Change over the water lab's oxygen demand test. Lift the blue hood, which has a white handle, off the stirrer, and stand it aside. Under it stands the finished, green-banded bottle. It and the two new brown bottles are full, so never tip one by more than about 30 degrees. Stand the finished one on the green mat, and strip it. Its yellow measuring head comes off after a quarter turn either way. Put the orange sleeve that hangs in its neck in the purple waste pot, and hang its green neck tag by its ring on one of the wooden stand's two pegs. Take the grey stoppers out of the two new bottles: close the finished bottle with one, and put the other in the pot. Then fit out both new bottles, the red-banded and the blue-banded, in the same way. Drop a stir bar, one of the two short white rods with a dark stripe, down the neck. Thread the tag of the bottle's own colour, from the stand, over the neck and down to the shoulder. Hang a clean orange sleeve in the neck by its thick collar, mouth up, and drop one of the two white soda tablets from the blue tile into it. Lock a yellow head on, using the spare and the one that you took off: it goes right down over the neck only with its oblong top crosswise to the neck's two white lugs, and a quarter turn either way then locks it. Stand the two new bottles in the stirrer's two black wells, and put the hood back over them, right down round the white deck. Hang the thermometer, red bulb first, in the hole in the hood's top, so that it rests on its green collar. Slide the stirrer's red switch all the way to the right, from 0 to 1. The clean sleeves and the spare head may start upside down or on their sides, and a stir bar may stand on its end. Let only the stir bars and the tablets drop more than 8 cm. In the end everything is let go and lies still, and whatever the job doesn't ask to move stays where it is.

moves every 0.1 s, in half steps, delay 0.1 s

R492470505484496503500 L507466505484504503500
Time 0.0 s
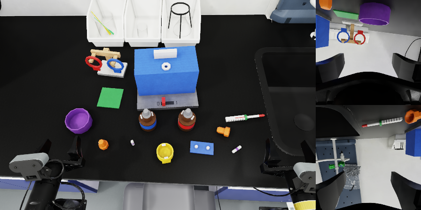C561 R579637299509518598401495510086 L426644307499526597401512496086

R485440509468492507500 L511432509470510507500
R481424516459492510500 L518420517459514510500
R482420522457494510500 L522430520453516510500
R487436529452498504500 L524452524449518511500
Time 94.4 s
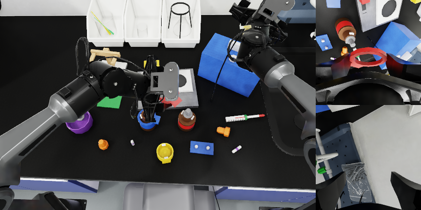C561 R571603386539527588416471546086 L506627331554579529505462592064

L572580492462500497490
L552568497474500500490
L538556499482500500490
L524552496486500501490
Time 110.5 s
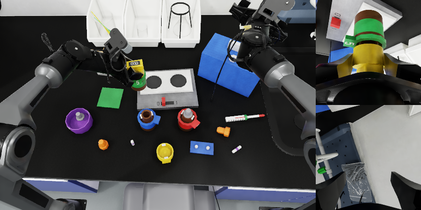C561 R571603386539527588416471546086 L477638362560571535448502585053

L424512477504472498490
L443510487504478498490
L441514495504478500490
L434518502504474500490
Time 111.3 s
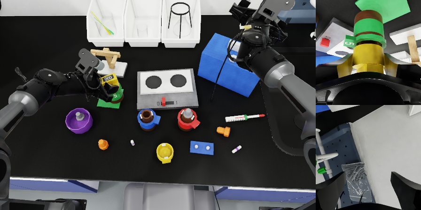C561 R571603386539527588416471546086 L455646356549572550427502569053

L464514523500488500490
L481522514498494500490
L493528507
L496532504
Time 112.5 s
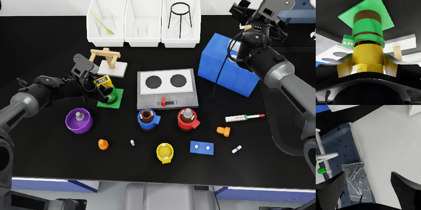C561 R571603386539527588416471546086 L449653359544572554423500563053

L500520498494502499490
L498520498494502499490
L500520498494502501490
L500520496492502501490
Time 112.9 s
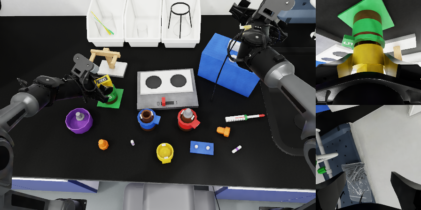C561 R571603386539527588416471546086 L449653359545572554423501563053

L500520496492502501490
L498520498494502501490
L498520498494502501490
L498520498494502501490
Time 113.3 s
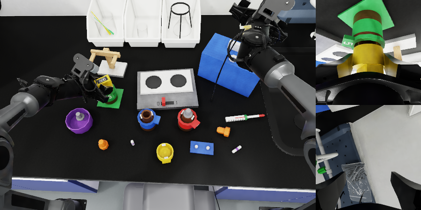C561 R571603386539527588416471546086 L449653359544572554423501563053

L500520496494502501490
L500520496494502501490
L498520498494502501490
L498520496492502501527
L498520496492502501527
L498520498494502501523
L500518498494502501500
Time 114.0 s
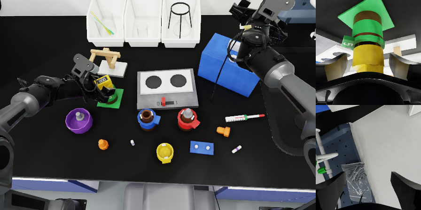C561 R571603386539527588416471546086 L449654359544572553423501563077

L500516498494502501500
L500516498
L500516498
L496494496496504500500
L493474493498504500500
L489454489
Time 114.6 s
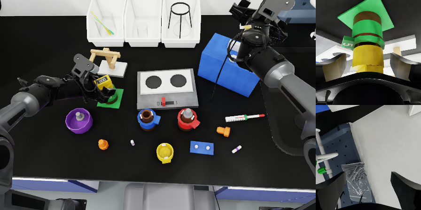C561 R571603386539527588416471546086 L449653359544572553423501563079

L487444487500504500500
L487420487507508505500
L487400489513512511500
L498378480518520520500
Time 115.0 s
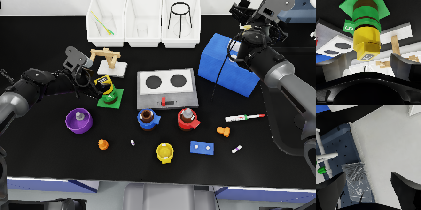C561 R571603386539527588416471546086 L447642358545570555425497566079

L508370473520526526500
L531414441507542532500
L553460415493556535500
L565542396471564535500
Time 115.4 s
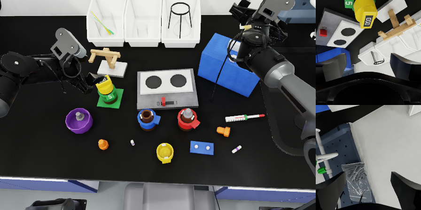C561 R571603386539527588416471546086 L451622351546570554440480577079

L564598390459566532500
L555626395458568530500
L549638395460568530500
L540632406468566527500
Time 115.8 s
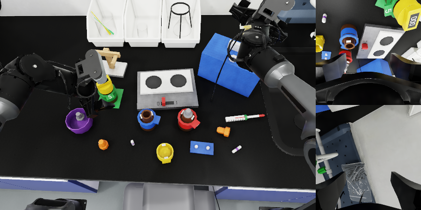C561 R571603386539527588416471546086 L462632332548584523476487596079

L533622415476564526500
L522608428482556522500
L514596434486550519500
L507584449487540515500
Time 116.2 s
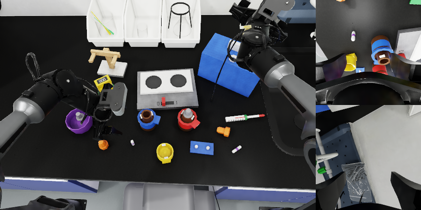C561 R571603386539527588416471546086 L468647318542591500511495599079

L504574457489532513500
L503566468491522509500
L504558474491516507500
L500546480490510505500
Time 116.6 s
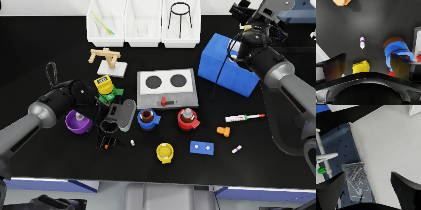C561 R571603386539527588416471546086 L470655313538592494527495596079

L499534484488504505500
L497526486488502505500
L495526486488502505500
L495526486488502505500
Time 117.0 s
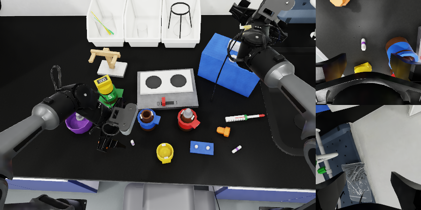C561 R571603386539527588416471546086 L470657313538592494529494595079

L495526486488502505500
L495524486486502505500
L495524486486502505500
L493524487486502505500
L495522486488502505500
L495522486488502505500
L493522487488502505500
L495522486488502505500
L495522486488502505500
L493522487488502505500
L493524487488502505500
L495522486488502505500
L495522486488500505500
L493522487488500505500
L493522487486500505500
L493522487486500505500
L493522487488500505500
L493522487488500505500
L495522486486500505500
L495522486486500505500
L493522487488500505500
L495522486488500505500
L493522487486500505500
L495522486488500505500
L495522486488500505500
L495522486486500505500
L493522487486500505500
L493522487486500505500
L494534482484502505460
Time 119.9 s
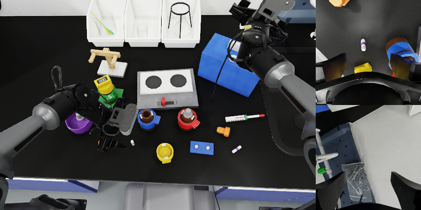C561 R571603386539527588416471546086 L470658313538592494530494595079

L494546478483502508460
L492554477481502508464
L492558475481502510484
L492546477483502508495
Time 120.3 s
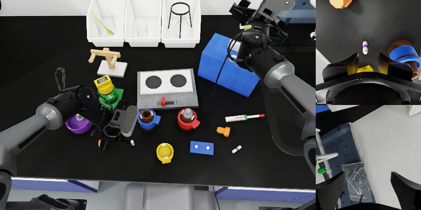C561 R571603386539527588416471546086 L470661312537592491530497595032

L494544476483502508500
L494544478483502508500
L494544476485504507500
L494538478484504505500
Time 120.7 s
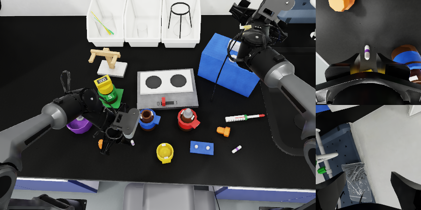C561 R571603386539527588416471546086 L470664311536593489529500596029

L494536478486504505500
L494536478486502505500
L494540478486502505500
L494540476486502505500
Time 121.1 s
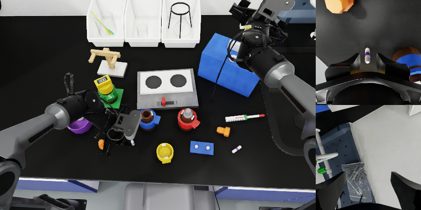C561 R571603386539527588416471546086 L471667311536593489530500596029

L494536478486504505500
L492530479487504507500
L492524479487504507500
L492522479486504505500
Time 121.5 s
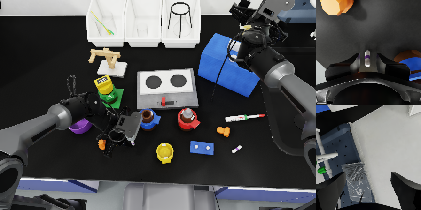C561 R571603386539527588416471546086 L471669311536593488530500596029

L490522479486502505500
L490522479487502507500
L490522479487502507500
L490522479487502507500
L488522479487502507500
L488522479487502507500
L490518481488502505500
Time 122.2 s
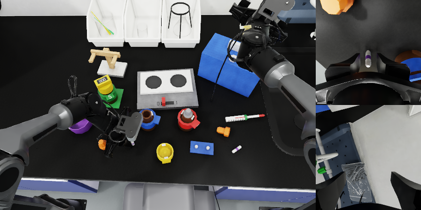C561 R571603386539527588416471546086 L471669310536593487530501595029

L490516483490504505500
L490516483490504505500
L490516483490504505500
L490516483490504505500
L490516483490504505500
L491512485492502505500
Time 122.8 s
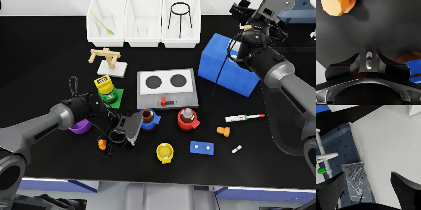C561 R571603386539527588416471546086 L471670310535593486530503595029

L493506489494502503500
L495502492
L497502494
L498502496
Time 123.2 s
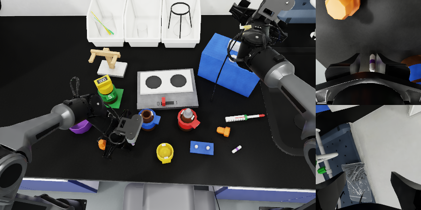C561 R571603386539527588416471546086 L470671308534593484530505595029

L498502496
L498500496
L498500496
L498500496
L498500496
L498500496
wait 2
L505490512506500497500
L510478523516498495500
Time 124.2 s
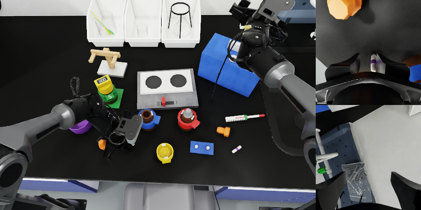C561 R571603386539527588416471546086 L470671308534593483531506595029

L510478523514498495500
L508482521512498495500
L508488517510498497500
L507490515508498497500
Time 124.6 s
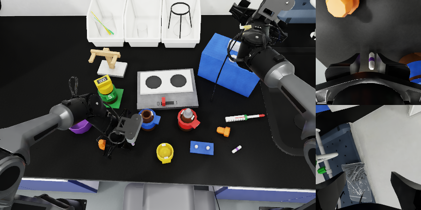C561 R571603386539527588416471546086 L471670309535593486531503595029

L505490516508498497500
L505490516508498497500
L505490516508498497500
L505490516508498497500
L505490516508498497500
L505490516508498497500
L505490516508498497500
L505490516508498497500
L505490514506498497500
L505494510
L503496506
L502498502
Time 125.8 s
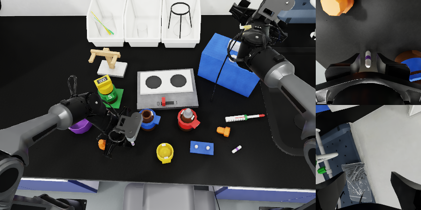C561 R571603386539527588416471546086 L471669310535593488530501595029

hold
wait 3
L502498502502498498471
L502500502502500498471
L502500500500500500485
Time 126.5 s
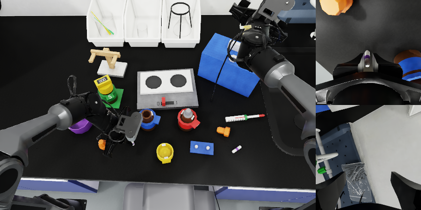C561 R571603386539527588416471546086 L471669311536593489530500595012

L500502498498500500492
L500502498498500500492
L500502498498500500492
L497492494
L495484490496502502492
L497472492
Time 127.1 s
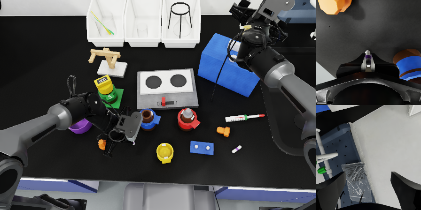C561 R571603386539527588416471546086 L471668311536593489530499595009

L498466496498500502492
L498476498
L498488496
L497496494
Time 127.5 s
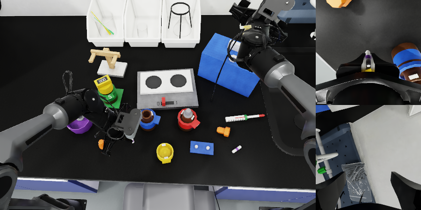C561 R571603386539527588416471546086 L471664311536593489530499595009

L498498496
hold
hold
hold
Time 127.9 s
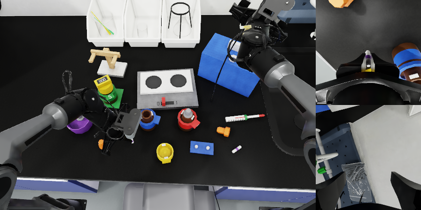C561 R571603386539527588416471546086 L471664311536593489530500595009

L505470506500496498492
L509440513500490496492
L531412535497480486492
L547400550494470478492
L552414564492466477492
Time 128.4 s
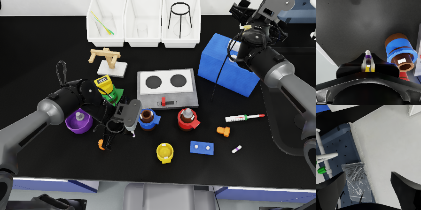C561 R571603386539527588416471546086 L474654314540591491525498597009

L550432568490466477492
L540464569492470481492
L532484567497474484492
L520512546499482488492
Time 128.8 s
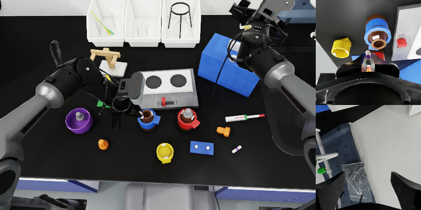C561 R571603386539527588416471546086 L481644325549587495509500600009

L511530529499488492492
L506524520501492494492
L505514512502496496492
L505502510502496496492
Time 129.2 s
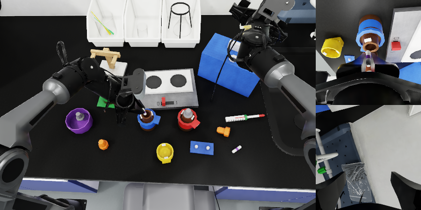C561 R571603386539527588416471546086 L482647328551586496504502600009

L505498508502496496492
L505498508502496496492
L505498508502496496492
L505498508502496496492
L505498508502496496492
L505500508
L503500506
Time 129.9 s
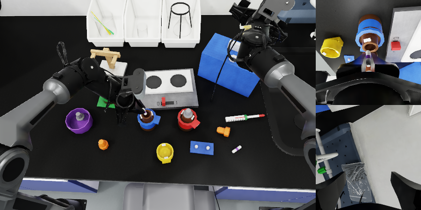C561 R571603386539527588416471546086 L483647329552585497504502600008

hold
hold
hold
hold
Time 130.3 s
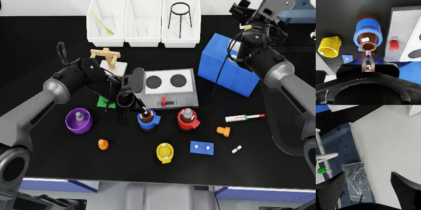C561 R571603386539527588416471546086 L483647329553585498503501600008

hold
L500508498500502498492
L500514498
L500518498
L500518500
L500516502
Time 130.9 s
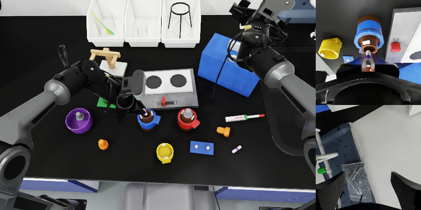C561 R571603386539527588416471546086 L483649329553585497504501600008

L500518500
L500512500
L500506500
hold
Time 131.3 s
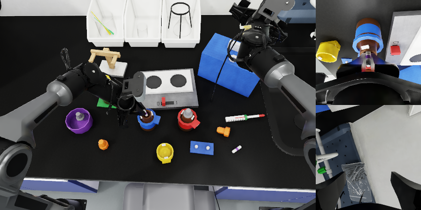C561 R571603386539527588416471546086 L483652329553585498503501600008

hold
hold
R479498486491494485465 L500500498500500500527
R455496472481488470465 L500500498500500500527
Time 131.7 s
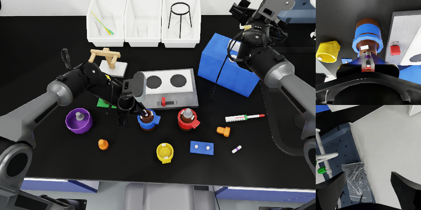C561 R571603386539527588416472546079 L483652329553585498503501600011

R425486452471478450478 L500500498500500500520
R402482438466468439500
R395480431464462431500 L494478501
R393480427464458429500 L490458501504502500500
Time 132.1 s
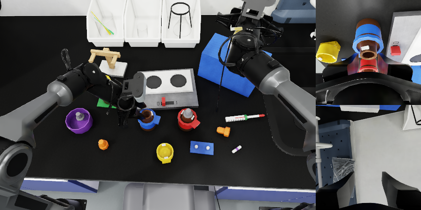C561 R558599379534529589407500536051 L483652329553585497503501600034

R397482427468454429500 L486442501
R395480425470452428500 L482432502504500500500
R397484425472448430500 L464426523514488499500
R397492423472446430500 L448420545524476498500
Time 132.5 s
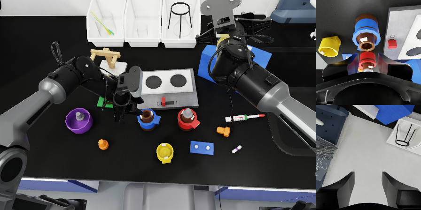C561 R542594367524532592409542509051 L481645330554584500503499600034

R395492423476444432500 L424420567536464495500
R391492421478440434500 L409424582544454494500
R393494421482436435500 L401430585546452496500
R392498419484434437500 L401434579546454498500
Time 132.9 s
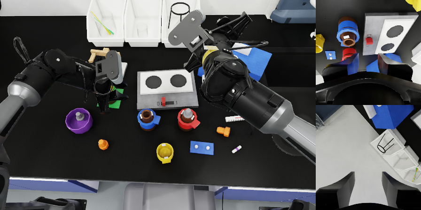C561 R527591353510539591434571477051 L469633340554581524484482597034

R391502421488432437500 L411440564540460500500
R389506422490432439500 L420444553536464501500
R383518426492430438500 L431450542530470501500
R379528430494430438500 L439454538528474501500
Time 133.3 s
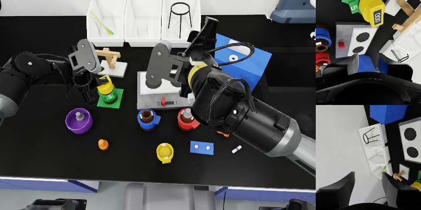C561 R512591339493546589475585454051 L455625349547574549465465587034

R378536433499428440500 L449460533524478502500
R374544435501428440500 L452462528522480502500
R368554440505428439500 L468470523518486502500
R362560442509428441500 L480476520514490501500
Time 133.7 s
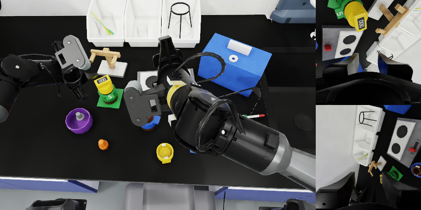C561 R497594327478552583522585452051 L448621351541569559457457580034

R363576446511430441500 L487482517510492501500
R363586450511432441500 L491484517508494501500
R363598454515434440500 L491484517508494501500
R368606458517434440500 L491484517508494501500
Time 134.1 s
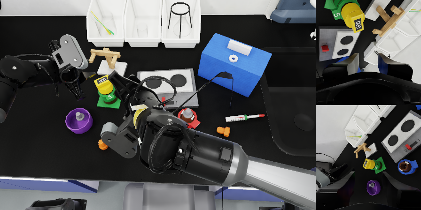C561 R480605319470558576564571471051 L447621352540569561456456579034

R376616461515438442500 L491484517508494501500
R384620464515440444500 L491484517508494501500
R396626465515444448500 L491486515508494501500
R405630466516446450500 L493488511506496501500
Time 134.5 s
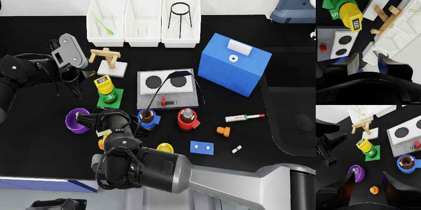C561 R463624313469564570589545499051 L446620353540568562455455577034

R419626471514452457500 L497494506
R429620474513456461500 L498496504
R444604479509464467500 L498496504
R454588482508468473500 L498494502
